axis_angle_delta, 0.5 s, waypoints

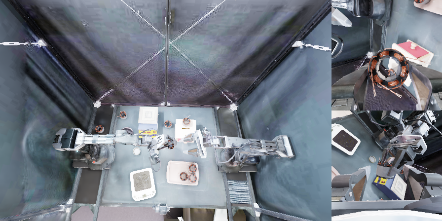R 0 -96 357, 1 89 -46, 65 34 68, 65. L 31 -35 294, 4 -81 -58, -16 57 -81, 57. Camera -178 5 1151, 44 0 -90, 2 -100 1

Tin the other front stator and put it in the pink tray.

right position: 0.0 2.9 -1.8; rotation: -0.30 -0.72 0.62 0.4; gripper: 6.5
left position: -2.3 2.3 1.0; rotation: -0.19 -0.76 -0.62 21.9; gripper: 4.4
